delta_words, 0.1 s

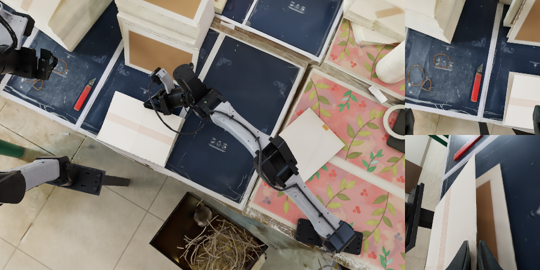R -172 1015 271, -91 40 -7, 27 72 64, 9. L -407 749 317, 10 89 44, 97 0 -23, 98. Camera 1062, 0 99 17, 100 0 0

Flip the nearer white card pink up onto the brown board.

R right 3 down 11 away 9 tipaway 2 close 1 L right 0 tipaway 0 open 1
